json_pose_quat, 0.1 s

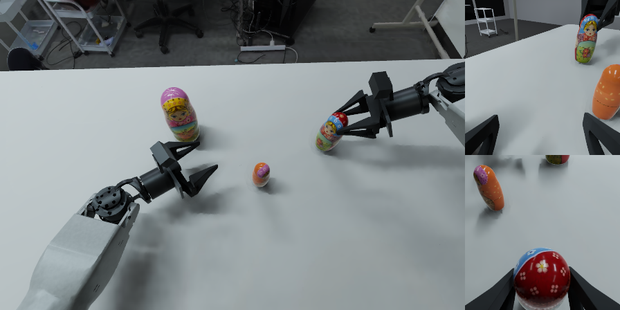R 552 -246 106, 1 84 -54, 100 -1 0, 44. L 487 69 79, 56 -81 -14, -82 -57 0, 75. Camera 254 -10 559, 44 3 -90, -1 -100 -3
{"right": {"position": [0.552, -0.246, 0.106], "rotation": [0.339, -0.623, -0.617, -0.342], "gripper": 0.044}, "left": {"position": [0.487, 0.069, 0.079], "rotation": [0.305, 0.667, -0.350, 0.583], "gripper": 0.075}}

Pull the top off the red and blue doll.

{"right": {"position": [0.550, -0.206, 0.138], "rotation": [0.338, -0.628, -0.610, -0.346], "gripper": 0.000}, "left": {"position": [0.487, 0.069, 0.080], "gripper": 0.076}}
